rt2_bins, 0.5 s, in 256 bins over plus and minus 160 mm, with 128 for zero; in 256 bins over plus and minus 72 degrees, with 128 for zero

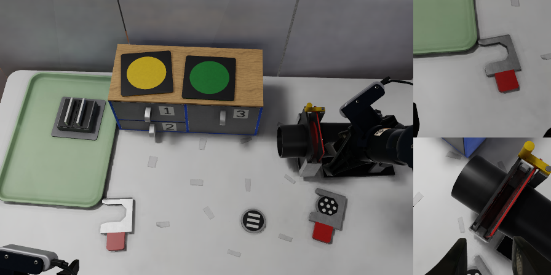R 342 -250 227, 44 30 -85, 63 -78 5, 31. L 100 274 222, 67 -15 -72, -15 -99 7, 100. Camera -17 -7 956, 44 1 -90, 3 -100 0

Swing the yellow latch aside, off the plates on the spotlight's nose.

0 196 137 108 134 127 152 193 128 128 128 128 128 128 0
